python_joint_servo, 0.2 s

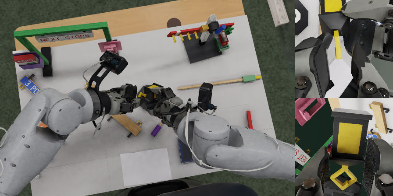R joints -55 -53 31 -124 94 17 -64, 393 -22 211, 63 38 -68, -77 13 -63, 34. L joints 47 -51 -43 -105 5 6 -61, 388 24 239, 10 -72 -69, -57 -61 56, 17. Camera 225 27 1186, 17 -3 -99, -17 -98 0
right.servo_j([-0.962, -0.927, 0.538, -2.167, 1.639, 0.304, -1.113])
right.gripper.move(0.034)
left.servo_j([0.819, -0.890, -0.758, -1.832, 0.088, 0.113, -1.064])
left.gripper.move(0.017)

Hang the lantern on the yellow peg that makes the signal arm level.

right.servo_j([-0.962, -0.926, 0.537, -2.164, 1.643, 0.307, -1.111])
right.gripper.move(0.014)
left.servo_j([0.819, -0.828, -0.803, -1.876, 0.047, 0.116, -1.085])
